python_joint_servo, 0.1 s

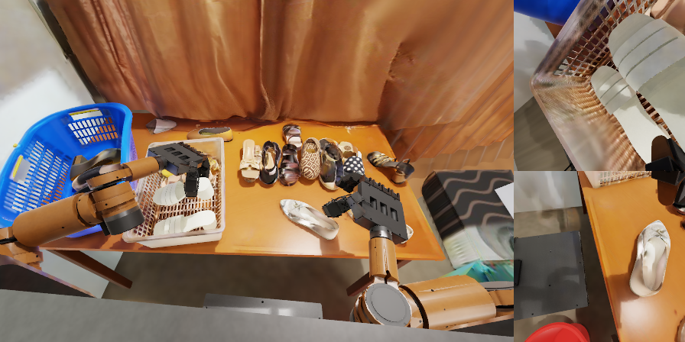R joints 111 -96 12 84 -64 -116 -63, 469 -206 205, 18 54 -83, -63 71 32, 101, tips -94 -62 158, -140 -168 150, -116 -188 147, -37 -90 42, -19 -109 34. L joints 70 79 -49 -99 21 59 -49, 542 272 143, -40 3 -92, 89 24 -38, 37, tips -90 59 160, -111 130 139, -80 139 138, -37 90 43, -18 109 35. Torso joints 609. Base. Head 4 50. Camera 95 3 797, 64 6 -77, 8 -100 -1
right.servo_j([1.931, -1.672, 0.206, 1.473, -1.119, -2.027, -1.106])
right.gripper.move(0.101)
right.move_thumb(-0.094, -0.062, 0.158)
right.move_index(-0.140, -0.168, 0.150)
right.move_middle(-0.116, -0.188, 0.147)
right.move_ring(-0.037, -0.090, 0.042)
right.move_little(-0.019, -0.109, 0.034)
left.servo_j([1.214, 1.381, -0.847, -1.724, 0.365, 1.028, -0.847])
left.gripper.move(0.037)
left.move_thumb(-0.090, 0.059, 0.160)
left.move_index(-0.111, 0.130, 0.139)
left.move_middle(-0.080, 0.139, 0.138)
left.move_ring(-0.037, 0.090, 0.043)
left.move_little(-0.018, 0.109, 0.035)
torso.move(0.609)
base.move(0.000, 0.000, 0.000)
head.move(0.069, 0.870)

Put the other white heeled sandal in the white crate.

right.gripper.move(0.100)
right.move_thumb(-0.093, -0.062, 0.158)
right.move_index(-0.141, -0.168, 0.150)
right.move_ring(-0.038, -0.091, 0.042)
left.servo_j([1.295, 1.416, -0.844, -1.623, 0.489, 0.908, -0.925])
left.gripper.move(0.033)
left.move_middle(-0.079, 0.139, 0.138)
head.move(0.068, 0.870)
